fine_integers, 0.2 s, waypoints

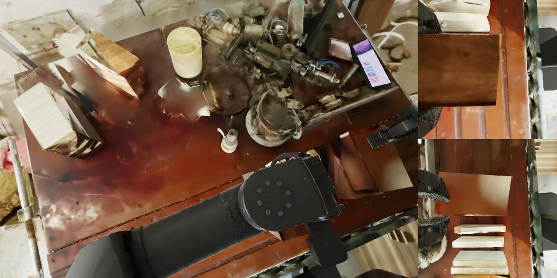R 291 -164 248, -7 0 -100, 6 100 0, 26. L 252 81 141, -9 -1 -100, 5 100 -2, 81. Camera 311 242 765, 23 -9 -97, -36 -93 0
29091,-16401,24751,-864,-30662,-11,2628,25196,8132,14063,-751,-30550,202,8109

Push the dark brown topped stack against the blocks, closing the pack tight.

29183,-16454,24881,-875,-30699,38,2691,25270,5926,14563,-786,-30622,457,3994
